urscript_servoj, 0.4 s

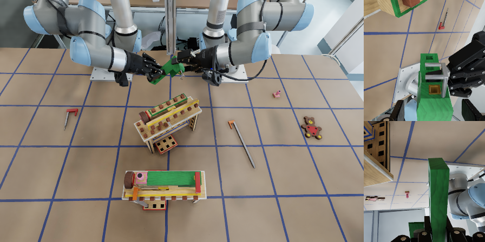R joints 91 -96 114 -79 -38 60, 332 -22 295, -32 78 -54, -94 -33 9, 17. L joints -89 -83 -109 -110 39 10, 343 41 333, -31 -79 -53, 28 -61 74, 73. Camera 869 24 809, -50 5 -87, 2 100 4
servoj([1.5846, -1.6794, 1.9880, -1.3704, -0.6717, 1.0488]) # right
rq_move(206) # right
servoj([-1.5453, -1.4501, -1.8951, -1.9200, 0.6746, 0.1772]) # left
rq_move(42) # left

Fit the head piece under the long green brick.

rq_move(255) # right
servoj([-1.5569, -1.4480, -1.9077, -1.8950, 0.6686, 0.1606]) # left
rq_move(43) # left
